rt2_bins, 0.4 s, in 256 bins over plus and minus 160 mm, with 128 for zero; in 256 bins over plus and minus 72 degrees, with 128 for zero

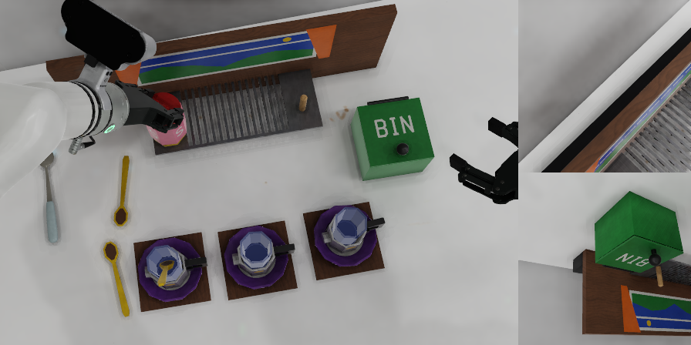R 377 -247 210, 76 49 -42, -54 84 0, 61. L 525 126 136, 34 -33 -88, -69 -72 1, 41. Camera 174 51 929, 29 -5 -96, -16 -99 0

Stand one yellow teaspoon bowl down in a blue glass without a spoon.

0 128 128 128 128 128 128 5 120 135 161 128 128 129 96
